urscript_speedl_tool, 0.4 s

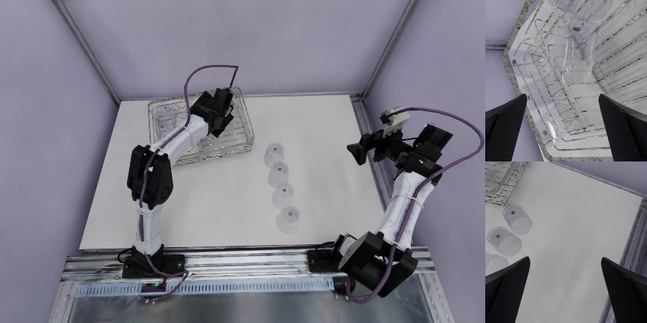R 347 668 463, -43 34 83, 89 0 46, 90. L -171 781 650, -27 63 73, 69 66 -31, 89. Camera 947, -2 86 51, 100 2 0

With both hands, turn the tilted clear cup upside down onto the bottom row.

speedl(in_tool([0.000, 0.000, 0.000, 0.00, 0.00, 0.00]), a=5) # right
rq_move(0) # right
speedl(in_tool([-0.025, 0.028, 0.054, 0.01, -0.02, 0.02]), a=5) # left
rq_move(0) # left
